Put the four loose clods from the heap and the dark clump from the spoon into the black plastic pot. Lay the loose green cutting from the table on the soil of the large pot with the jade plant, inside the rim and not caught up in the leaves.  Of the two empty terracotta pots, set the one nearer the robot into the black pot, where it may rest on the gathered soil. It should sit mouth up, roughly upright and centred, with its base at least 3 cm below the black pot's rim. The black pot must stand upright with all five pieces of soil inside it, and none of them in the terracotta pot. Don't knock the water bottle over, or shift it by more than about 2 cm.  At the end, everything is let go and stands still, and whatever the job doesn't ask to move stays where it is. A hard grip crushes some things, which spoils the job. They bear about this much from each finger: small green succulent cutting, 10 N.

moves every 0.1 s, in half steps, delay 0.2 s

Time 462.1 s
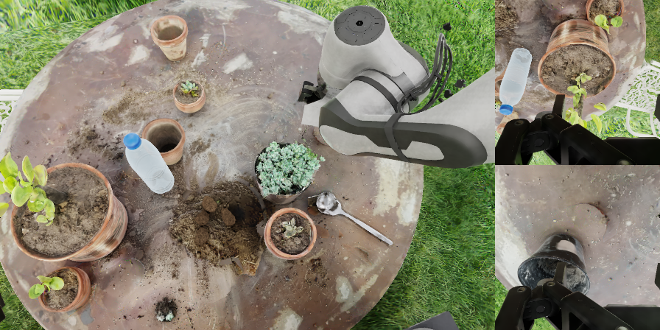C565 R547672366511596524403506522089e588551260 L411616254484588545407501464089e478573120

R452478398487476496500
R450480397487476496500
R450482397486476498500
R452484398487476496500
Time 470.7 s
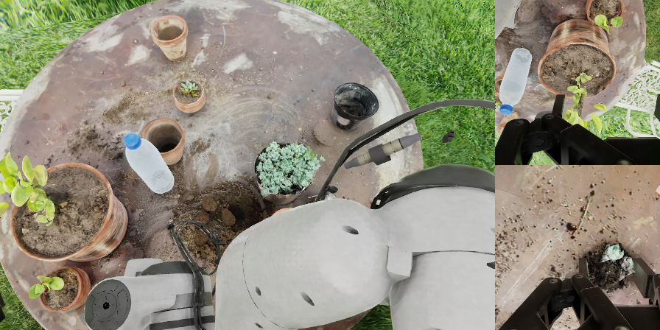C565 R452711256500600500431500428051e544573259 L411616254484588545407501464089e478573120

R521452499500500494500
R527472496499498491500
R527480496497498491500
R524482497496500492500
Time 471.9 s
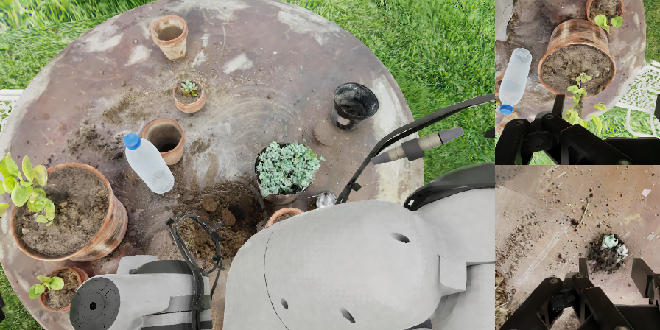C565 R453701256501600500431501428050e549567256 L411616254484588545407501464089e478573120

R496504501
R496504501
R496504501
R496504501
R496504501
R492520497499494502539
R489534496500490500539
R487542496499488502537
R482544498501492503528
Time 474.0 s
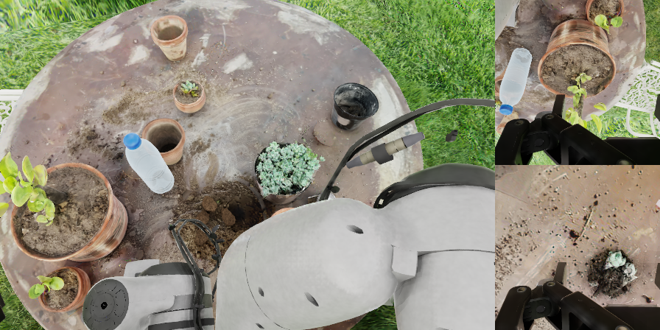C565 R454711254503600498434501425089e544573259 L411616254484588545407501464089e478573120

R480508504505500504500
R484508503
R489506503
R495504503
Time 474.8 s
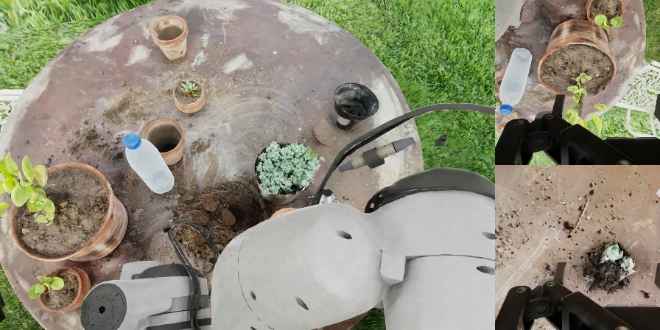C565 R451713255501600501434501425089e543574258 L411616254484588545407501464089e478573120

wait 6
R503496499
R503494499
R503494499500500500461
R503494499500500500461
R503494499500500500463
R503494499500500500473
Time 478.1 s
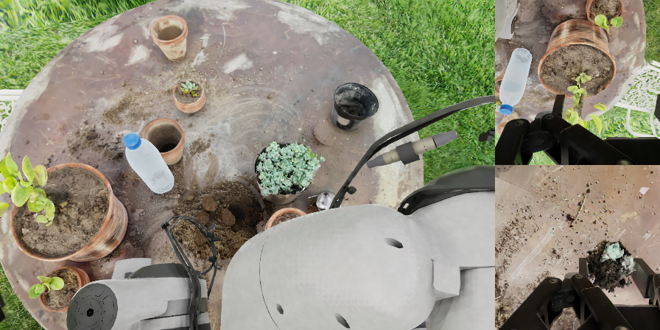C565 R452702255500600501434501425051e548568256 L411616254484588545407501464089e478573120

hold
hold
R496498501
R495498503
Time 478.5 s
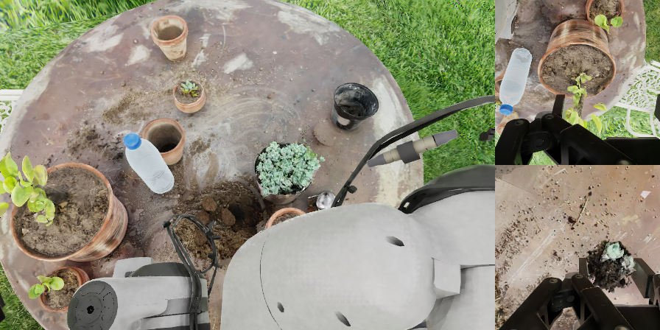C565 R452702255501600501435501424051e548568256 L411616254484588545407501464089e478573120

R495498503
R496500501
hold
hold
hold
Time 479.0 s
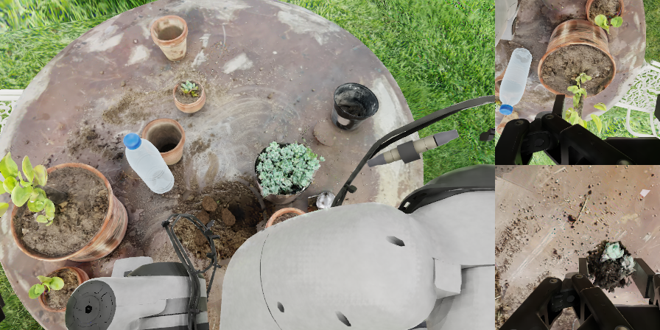C565 R452701255501600501435501424051e548568256 L411616254484588545407501464089e478573120

R491462510501494504500
R483420520503488511500
R472386539506482515500
R469364557509480518500
R465364568511478518500
R462370572511478518500
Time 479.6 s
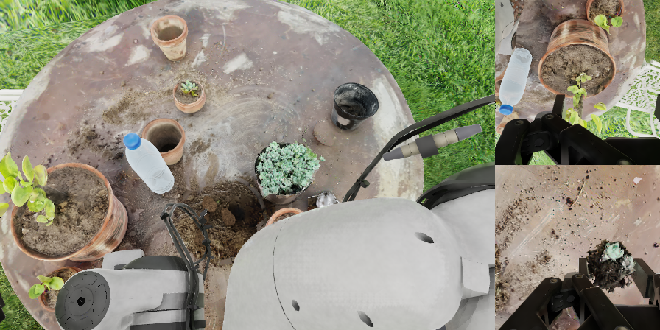C565 R447692258495600501439498421051e551565256 L411616254484588545407501464089e478573120

R456382576511478516500
R450392580511478516500
R447412577510480514500
R448432575508482513500
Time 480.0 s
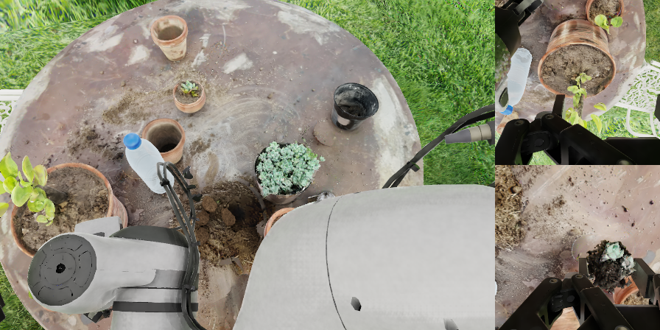C565 R439670270484599506450497414051e558560254 L411616254484588545407501464089e478573120

R449448572509484511500
R445464572507484511500
R441480571507484511500
R441492569507486511500
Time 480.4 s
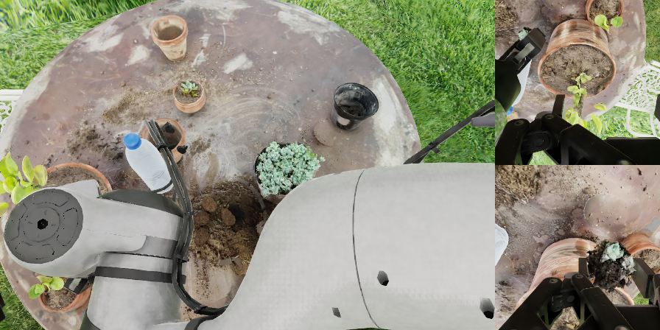C565 R434660280478597509457498410051e559559255 L411616254484588545407501464089e478573120

R446500562506490508500
R450508555506492506500
R455512548506494506500
R460514544507494504500
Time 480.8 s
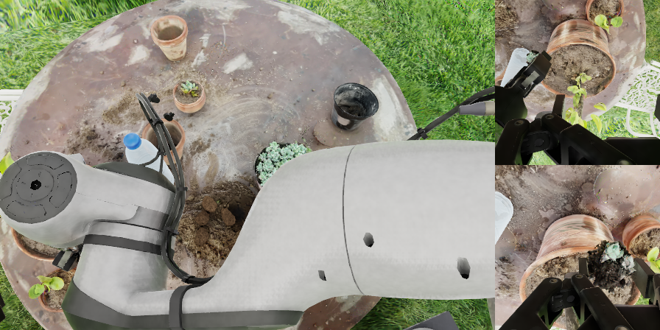C565 R427657288473596509462498407051e557562259 L411616254484588545407501464089e478573120

R466514539507496504500
R469512536507496504500
R472512533507496504500
R474512529507496504500
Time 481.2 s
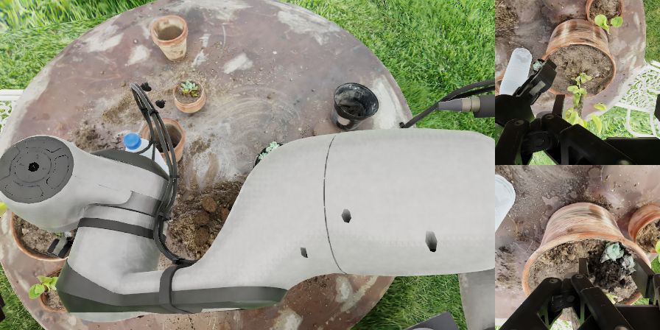C565 R424657292471595509464498407051e555565262 L411616254484588545407501464089e478573120

R474512527508498503500
R474514527506498502500
R478512522506498502500
R481512519506500502500
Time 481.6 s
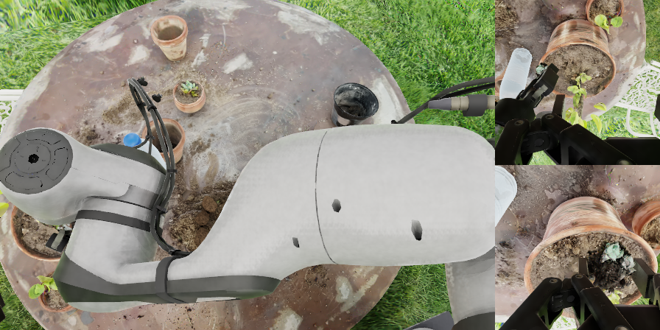C565 R422658295470595509466498406051e553567263 L411616254484588545407501464089e478573120

R486510516506500500500
R489510513506500500500
R489510513506500500500
R491510514506500500500
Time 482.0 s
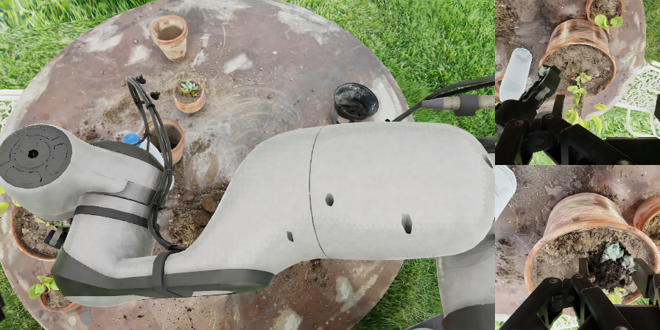C565 R420658296470595508466497406051e552568264 L411616254484588545407501464089e478573120

R490508511
R491506508
R494502504
hold
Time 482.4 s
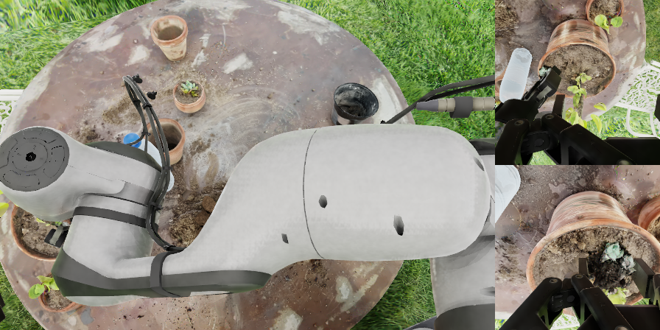C565 R420659297470595510467500406051e552569264 L411616254484588545407501464089e478573120

hold
hold
hold
hold
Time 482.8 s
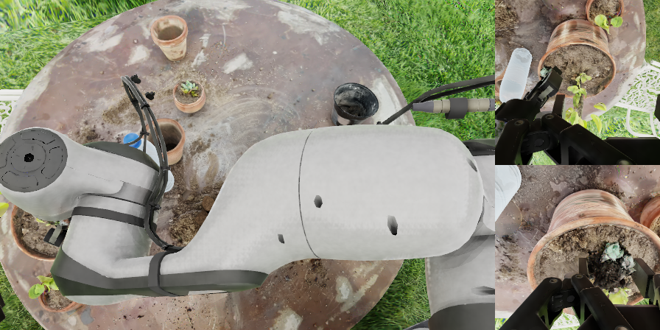C565 R419659297470595511466500406051e551569264 L411616254484588545407501464089e478573120

R491522501
R482544504
R475556506
R472562508
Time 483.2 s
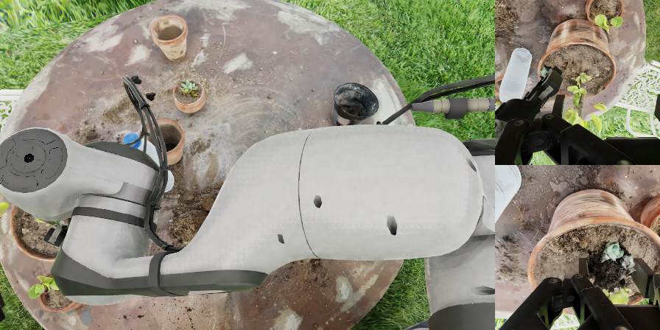C565 R419660298470595511466500406051e550570264 L411616254484588545407501464089e478573120

R475546506
R479530506
R486512504501500503512
R491502503501500503512
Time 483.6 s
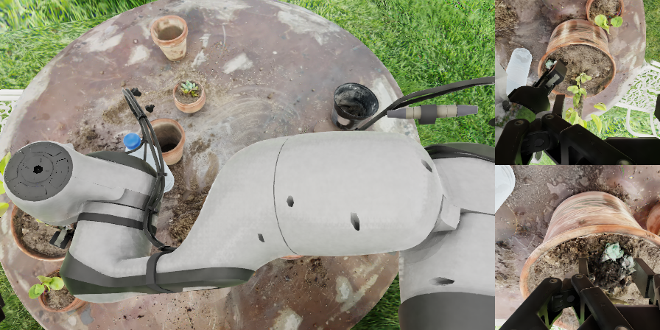C565 R417668298471595511466500406051e547574265 L411616254484588545407501464089e478573120

R493498502501500503510
R495498503
R495500503
R495502503
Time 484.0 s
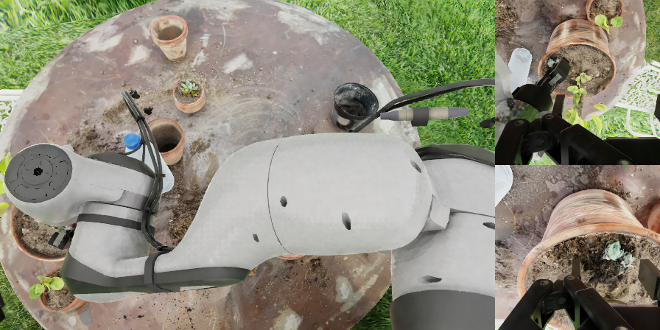C565 R416669298470595511466501406063e546575266 L411616254484588545407501464089e478573120

R497502501
hold
hold
hold
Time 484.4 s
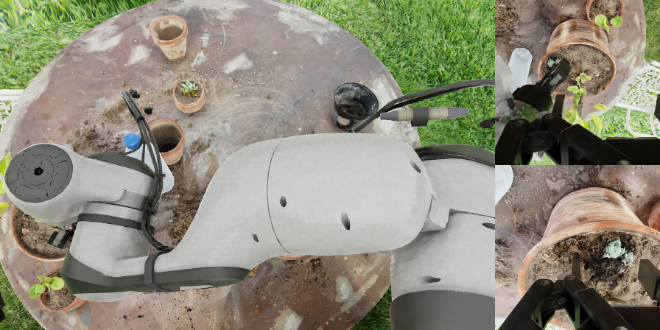C565 R415669299470595512466501406062e546575266 L411616254484588545407501464089e478573120

hold
R521464494494510498500
R541430490491520497500
R570436487485532493500
R600452484480542489500
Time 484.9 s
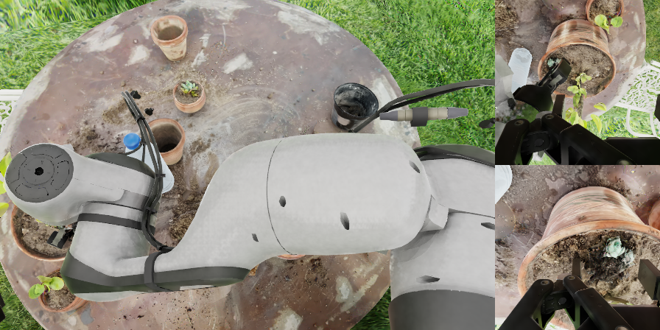C565 R415668299469594512464500407062e547574266 L411616254484588545407501464089e478573120

R620488481480548485500
R630516482478550484500
R632534482478552482489
R630540482478554482489
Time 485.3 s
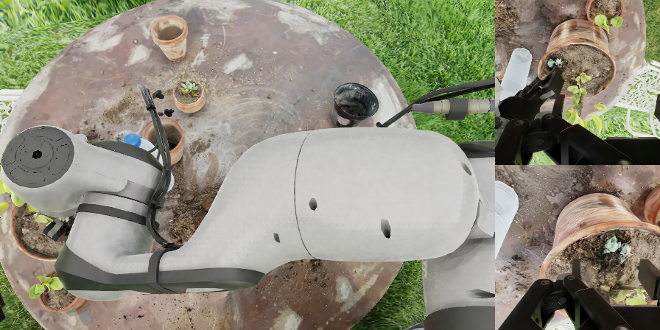C565 R422662299472596510446493416062e551569263 L411616254484588545407501464089e478573120

R626540481480554483492
R625538480482554484500
R623536479484554484500
R622534481484556484500
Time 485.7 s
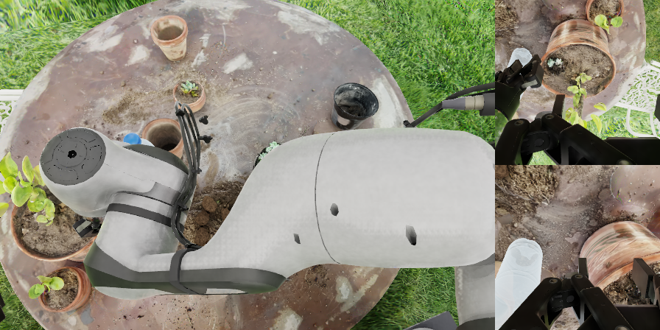C565 R437670299481598507423490436052e555564261 L411616254484588545407501464089e478573120

R620534481484556484500
R618534480486556485500
R616534479487554483500
R609530477488550485500
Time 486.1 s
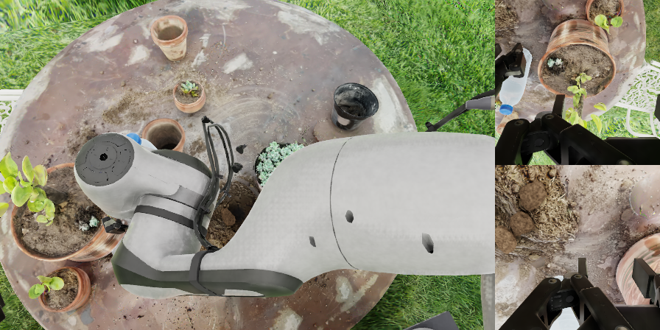C565 R448676299488599505410491457052e558562260 L411616254484588545407501464089e478573120

R592520478489540488500
R580514476493530489500
R571510477494524492500
R564508477494520492500
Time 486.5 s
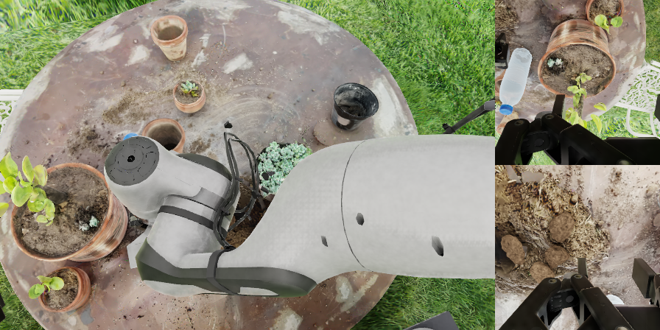C565 R460682299495600503402495480052e560560259 L411616254484588545407501464089e478573120

R558508477494516494500
R550504476495512496500
R545504477495510496500
R543502478497510497500
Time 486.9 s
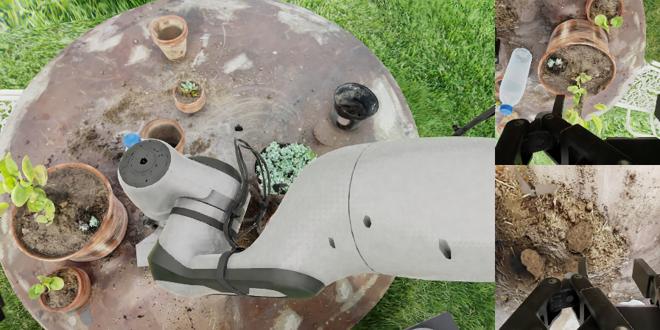C565 R465684298498600502401498489052e561559258 L411616254484588545407501464089e478573120

R540502480497510497500
R540502482496510499500
R535500482496508499500
R530496480496506499500
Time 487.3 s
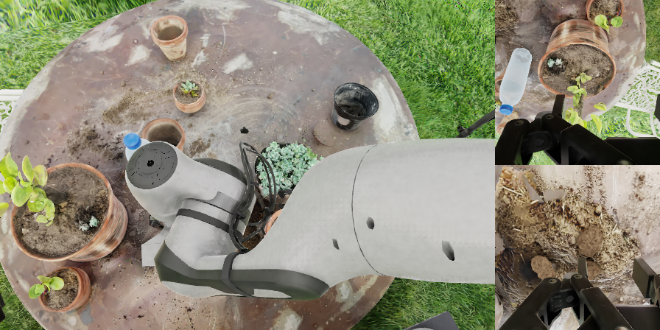C565 R469686298500600501400500493052e562559258 L411616254484588545407501464089e478573120

R525494481
R521492480
R521492480
R521492480
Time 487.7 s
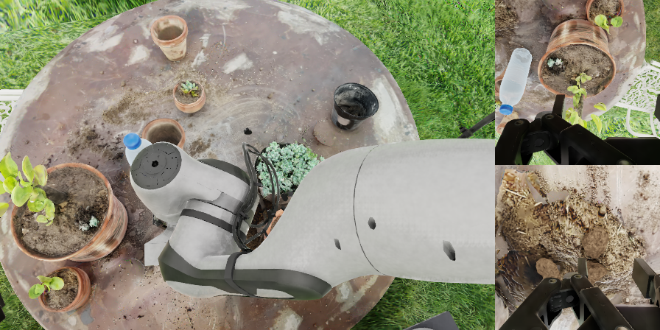C565 R470687298500600501400500495052e563558257 L411616254484588545407501464089e478573120

R520492483
R515494488
R509496492
R503500497
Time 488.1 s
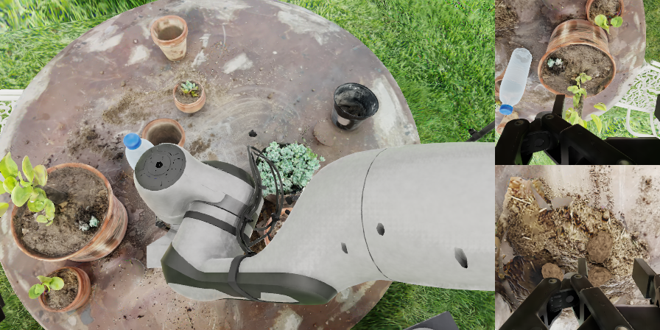C565 R472686296500600500400500497052e564557256 L411616254484588545407501464089e478573120

hold
R496502501
R494502500
R493502502
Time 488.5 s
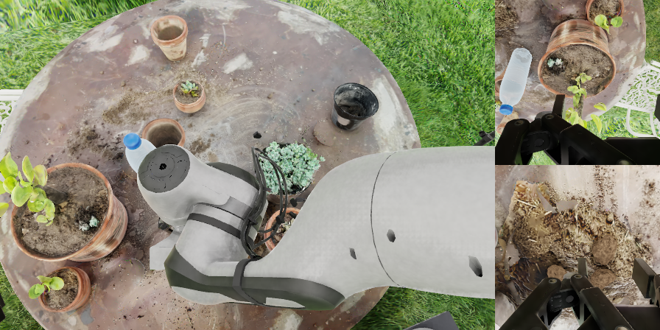C565 R473685295501600500400501497052e565556255 L411616254484588545407501464089e478573120

R495502503
R495502503
R495502503
R495502503
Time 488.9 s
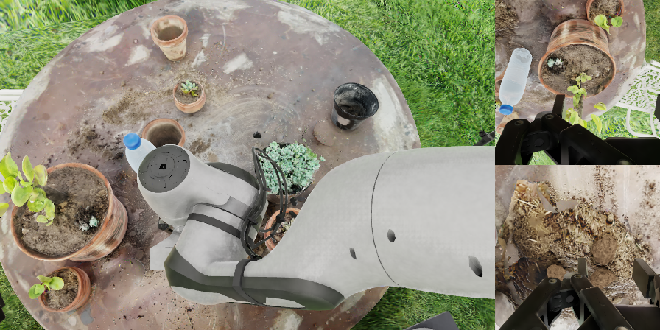C565 R473685295501600500400501496052e564557255 L411616254484588545407501464089e478573120

R495502503
R489526503501500485500
R484548503500500468500
R486566504501500465500
R487576508502502469500
R493574515505504478500
R504564518505504485500
